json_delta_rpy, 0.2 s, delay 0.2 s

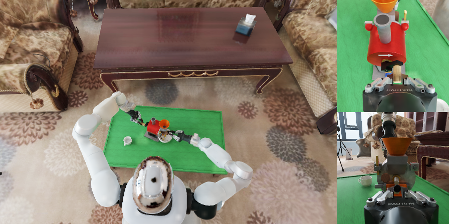R 510 -21 327, 32 93 -17, 95 -32 0, 19. L 551 188 356, -16 -48 -86, -94 33 0, 19. Camera -85 -34 1651, 51 2 -86, 8 -100 2

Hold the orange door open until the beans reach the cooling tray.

{"right": {"position": {"x": 0.4, "y": -0.2, "z": 0.9}, "grip": 0.13}, "left": {"position": {"x": 1.0, "y": -0.6, "z": -17.7}, "grip": 0.17}}
